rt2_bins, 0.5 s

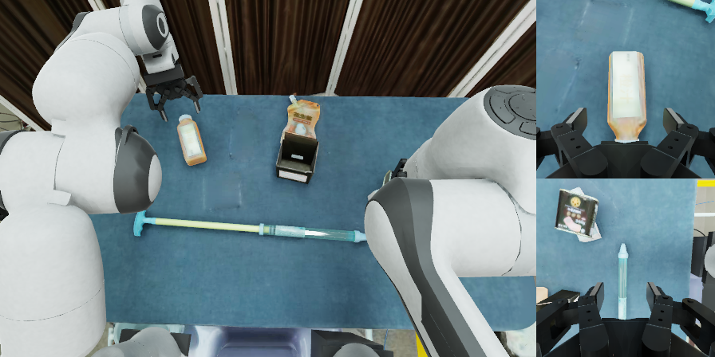R 328 -252 312, 0 -2 -100, -100 -1 0, 48. L 636 260 114, -44 -17 -88, -37 93 0, 85. Camera 154 -31 871, 37 3 -93, 7 -100 -1

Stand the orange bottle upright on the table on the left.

0 128 128 128 128 128 128 111 113 123 97 128 128 128 0
